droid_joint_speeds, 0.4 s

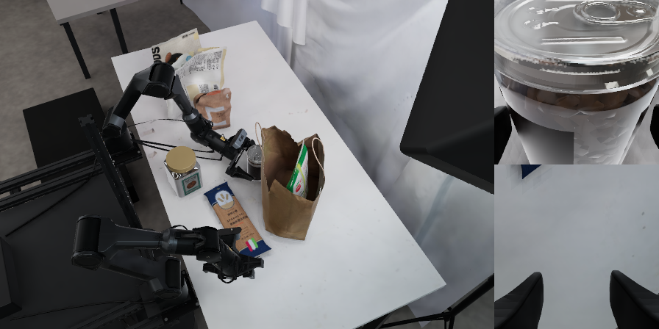R joints -18 56 -28 -1 46 -80, 185 -361 135, 35 -13 -93, 82 -44 37, 45. L joints -31 127 -49 24 -51 -9, 395 9 47, 61 -69 -39, -74 -67 2, 99. Camera 23 -745 1217, 24 53 -81, 91 -41 0

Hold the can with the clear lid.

[0.00, 0.00, 0.00, 0.00, 0.00, 0.00, 0.55, 0.00, 0.07, -0.02, -0.02, -0.04, 0.02, 0.00]
